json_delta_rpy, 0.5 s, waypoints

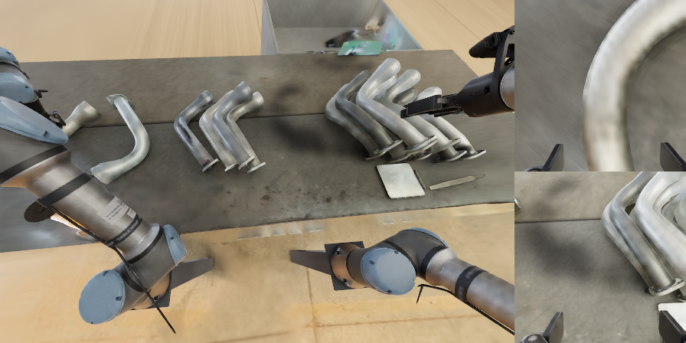R 372 -455 426, 49 -2 -87, -2 -100 1, 88. L 592 862 131, -30 33 -89, 48 -76 -44, 88. Camera 81 -3 749, 42 -6 -91, -7 -100 3

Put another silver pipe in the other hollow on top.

{"left": {"position": {"x": -16.8, "y": 30.3, "z": -56.5}, "rotation": {"roll": -0.3, "pitch": -0.6, "yaw": -2.1}}}
